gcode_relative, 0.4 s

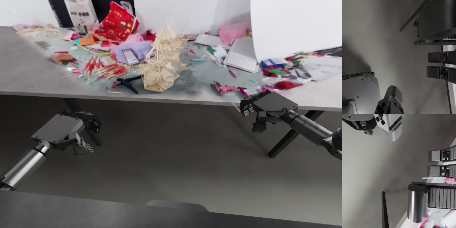R 507 -295 140, 0 1 -100, -100 2 0, 68, tips -59 -54 144, -78 -132 143, -54 -150 141, -6 -90 64. L 347 341 156, -5 -24 -97, 95 28 -12, 68, tips -58 73 135, -70 148 128, -49 176 130, -11 105 32. Base. Head 5 50. Camera 61 6 679, 64 7 -76, 9 -100 -1

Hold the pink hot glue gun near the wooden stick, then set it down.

T1 G91 G1 X-0.1 Y-0.2 Z-0.1 A0.0 B0.0 C0.0 S69.6
T2 G91 G1 X0.0 Y0.0 Z0.0 A0.0 B0.0 C0.0 S70.1
M100 (base) 19.6 2.9 -0.2
